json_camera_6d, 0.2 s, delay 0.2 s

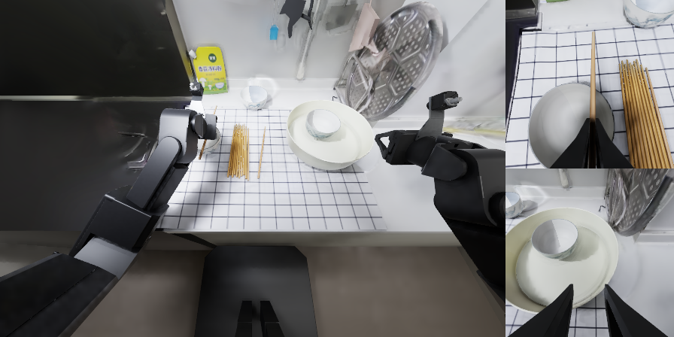R 335 -76 403, -2 -44 90, 100 -2 1, 33. L -143 -128 512, 6 -19 98, 100 8 -5, 6. Base. Camera 483, 0 -50 -86
{"right": {"position": [0.335, -0.076, 0.403], "rotation": [-0.010, -0.898, -0.439, 1.000, -0.018, 0.014], "gripper": 0.033}, "left": {"position": [-0.143, -0.128, 0.512], "rotation": [0.073, -0.979, -0.191, 0.995, 0.084, -0.047], "gripper": 0.006}, "base": [0.000, 0.000, 0.000]}

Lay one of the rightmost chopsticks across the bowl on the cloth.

{"right": {"position": [0.335, -0.076, 0.403], "rotation": [-0.010, -0.899, -0.438, 1.000, -0.018, 0.014], "gripper": 0.034}, "left": {"position": [-0.187, -0.123, 0.520], "rotation": [0.058, -0.977, -0.204, 0.997, 0.068, -0.043], "gripper": 0.000}, "base": [0.000, 0.000, 0.000]}
